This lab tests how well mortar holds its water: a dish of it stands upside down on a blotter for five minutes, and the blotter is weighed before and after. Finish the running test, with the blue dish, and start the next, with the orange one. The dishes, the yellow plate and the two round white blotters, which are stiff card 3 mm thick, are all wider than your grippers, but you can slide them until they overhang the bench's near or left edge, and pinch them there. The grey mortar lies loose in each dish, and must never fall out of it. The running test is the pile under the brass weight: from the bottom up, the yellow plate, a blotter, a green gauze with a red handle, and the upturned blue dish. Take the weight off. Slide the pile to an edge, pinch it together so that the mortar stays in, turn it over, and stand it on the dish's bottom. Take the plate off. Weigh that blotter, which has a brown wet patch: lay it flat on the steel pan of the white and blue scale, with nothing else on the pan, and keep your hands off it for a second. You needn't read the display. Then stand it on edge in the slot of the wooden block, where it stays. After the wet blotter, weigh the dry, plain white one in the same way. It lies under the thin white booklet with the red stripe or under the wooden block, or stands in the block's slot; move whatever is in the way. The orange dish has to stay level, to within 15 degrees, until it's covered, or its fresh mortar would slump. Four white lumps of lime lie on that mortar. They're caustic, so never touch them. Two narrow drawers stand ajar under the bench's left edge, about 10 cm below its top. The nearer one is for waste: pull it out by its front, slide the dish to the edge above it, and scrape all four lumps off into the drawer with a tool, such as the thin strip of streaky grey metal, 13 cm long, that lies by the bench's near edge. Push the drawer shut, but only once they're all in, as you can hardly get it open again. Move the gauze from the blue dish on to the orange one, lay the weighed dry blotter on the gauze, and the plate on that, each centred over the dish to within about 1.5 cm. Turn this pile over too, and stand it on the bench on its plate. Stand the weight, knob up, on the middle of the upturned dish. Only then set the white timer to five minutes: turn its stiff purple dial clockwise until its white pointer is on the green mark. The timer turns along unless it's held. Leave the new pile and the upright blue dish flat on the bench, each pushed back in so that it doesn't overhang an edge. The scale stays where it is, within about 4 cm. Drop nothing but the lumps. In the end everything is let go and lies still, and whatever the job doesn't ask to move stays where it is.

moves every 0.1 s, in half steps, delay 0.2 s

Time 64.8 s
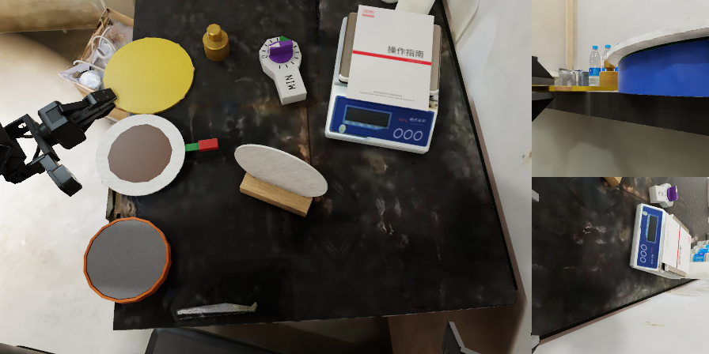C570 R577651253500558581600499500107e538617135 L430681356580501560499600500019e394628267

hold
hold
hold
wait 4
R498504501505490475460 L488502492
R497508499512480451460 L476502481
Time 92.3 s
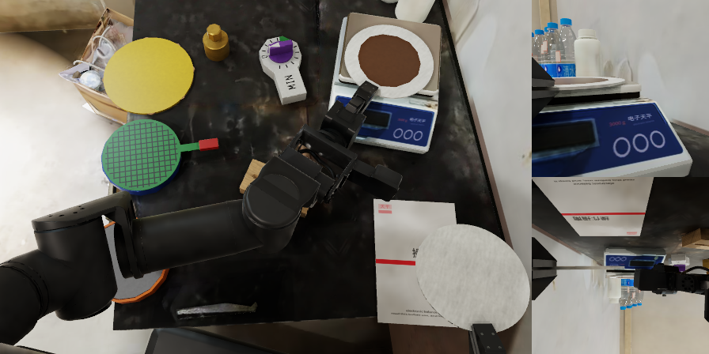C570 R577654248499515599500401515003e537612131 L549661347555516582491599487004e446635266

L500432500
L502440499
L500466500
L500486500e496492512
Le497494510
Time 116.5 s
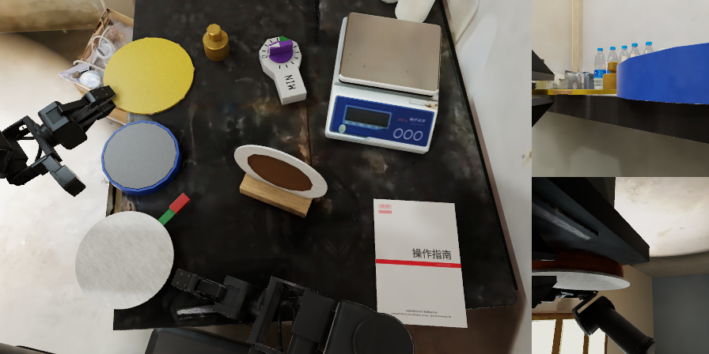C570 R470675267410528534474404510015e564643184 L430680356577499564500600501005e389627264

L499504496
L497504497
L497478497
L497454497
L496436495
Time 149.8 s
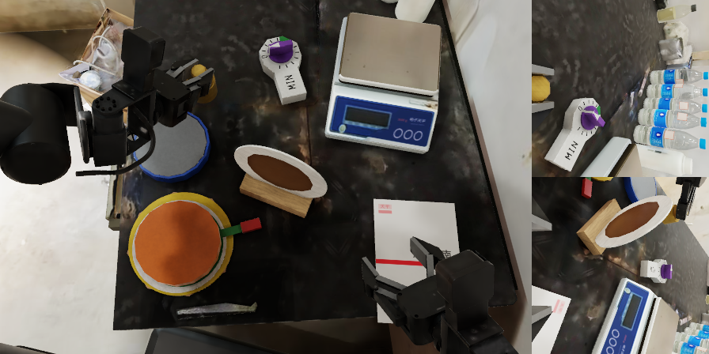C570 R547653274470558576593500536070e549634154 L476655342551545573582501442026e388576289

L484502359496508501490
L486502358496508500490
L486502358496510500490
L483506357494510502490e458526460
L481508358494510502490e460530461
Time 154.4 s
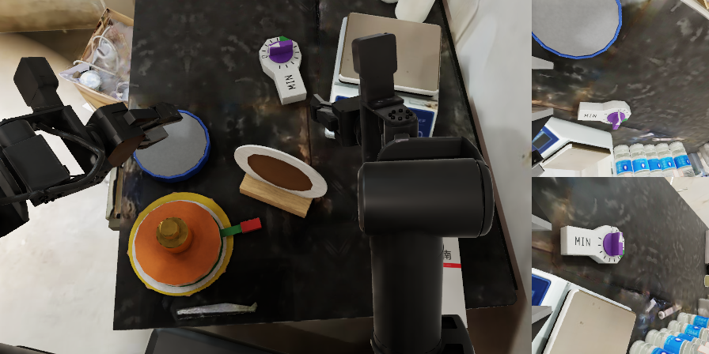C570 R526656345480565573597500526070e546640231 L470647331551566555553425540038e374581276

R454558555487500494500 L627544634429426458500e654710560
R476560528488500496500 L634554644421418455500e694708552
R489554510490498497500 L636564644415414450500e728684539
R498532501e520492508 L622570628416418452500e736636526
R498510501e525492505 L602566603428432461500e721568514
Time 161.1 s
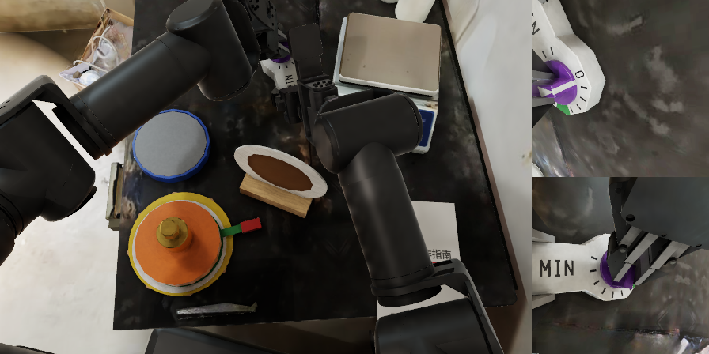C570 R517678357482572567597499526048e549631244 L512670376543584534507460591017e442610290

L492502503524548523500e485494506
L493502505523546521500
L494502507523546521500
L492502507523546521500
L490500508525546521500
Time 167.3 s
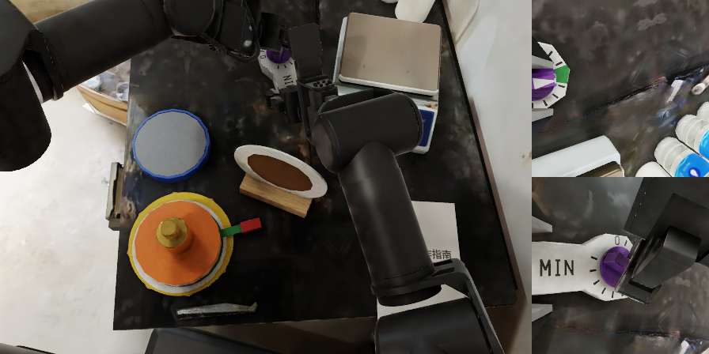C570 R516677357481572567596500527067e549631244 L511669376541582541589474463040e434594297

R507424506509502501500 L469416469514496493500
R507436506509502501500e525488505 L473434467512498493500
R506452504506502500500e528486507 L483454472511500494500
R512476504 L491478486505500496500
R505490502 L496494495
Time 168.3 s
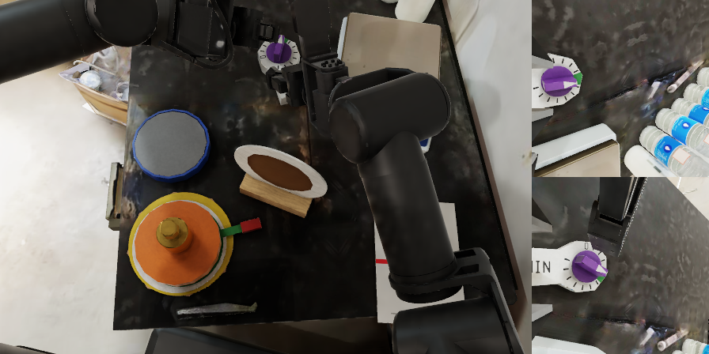C570 R516661357481568571596500526067e554629244 L503652369544575549589473462040e411592297

hold
hold
hold
hold
hold
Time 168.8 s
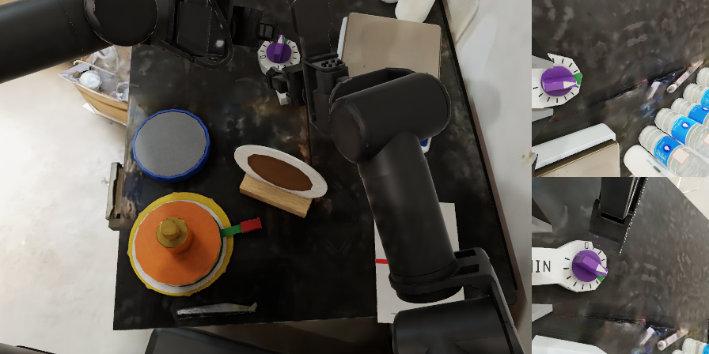C570 R517661357481568571596500526067e554629244 L503652369544575549589473462040e411592297

hold
hold
hold
hold
hold
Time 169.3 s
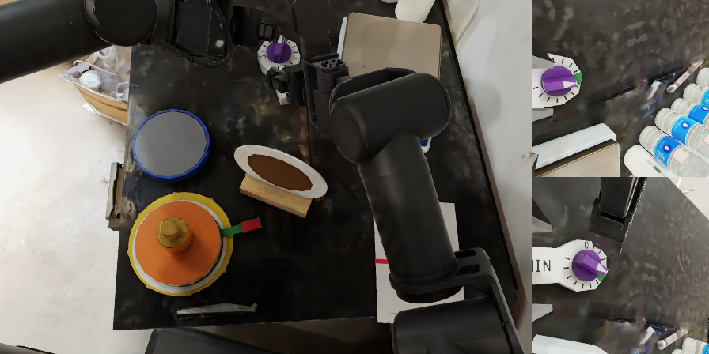C570 R517661357481568571597500526067e554629244 L503652369544575549589473462040e411592297

done
